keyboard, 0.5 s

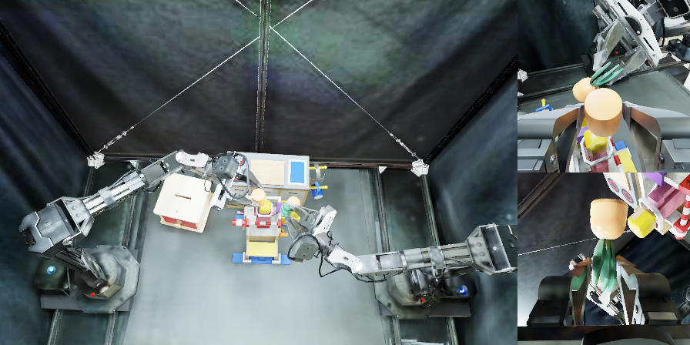R 98 918 342, -68 21 70, -37 73 -57, 24. L 19 902 373, 89 35 -30, -33 2 -94, 35. Camera 1245, 2 90 44, 100 -2 0

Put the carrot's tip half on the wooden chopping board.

R> d9 w13 k9 e6 j8 x24 L> d11 f27 w67 i1 q6 j5 x35
